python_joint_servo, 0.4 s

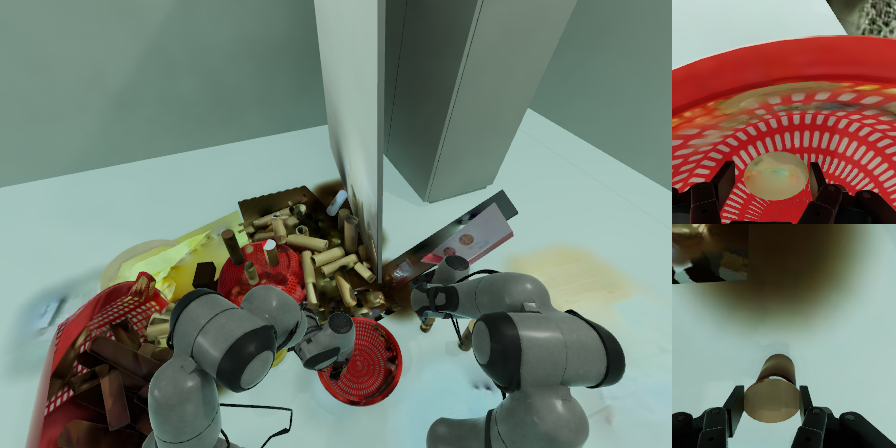R joints -23 8 18 -144 -3 152 -29, 464 -332 90, 1 2 -100, 43 -90 -2, 50. L joints -18 19 -21 -148 24 164 -132, 311 5 10, 0 1 -100, 94 -33 -1, 66. Camera -78 8 1180, 69 1 -73, 0 -100 -1
right.servo_j([-0.395, 0.144, 0.316, -2.518, -0.046, 2.652, -0.500])
right.gripper.move(0.050)
left.servo_j([-0.319, 0.334, -0.365, -2.577, 0.413, 2.858, -2.308])
left.gripper.move(0.066)

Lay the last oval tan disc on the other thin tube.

right.servo_j([-0.375, 0.153, 0.299, -2.514, -0.090, 2.653, -0.443])
right.gripper.move(0.009)
left.servo_j([-0.320, 0.332, -0.363, -2.578, 0.416, 2.867, -2.311])
